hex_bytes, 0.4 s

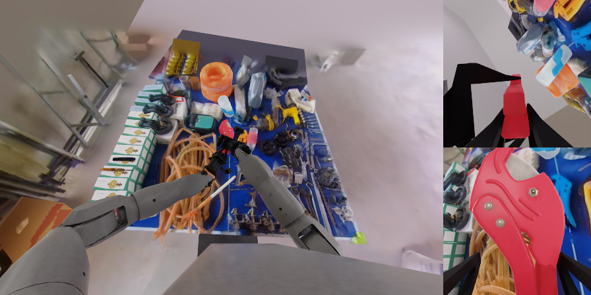R 24 731 463, -35 62 70, 84 54 -6, 86. L 20 745 415, 48 11 87, -57 79 22, 22. Base. Head 0 60. Camera 997, 0 87 50, 100 0 0

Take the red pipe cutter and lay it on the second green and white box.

80080080080080080073E800800800800800800FFF800800800800800
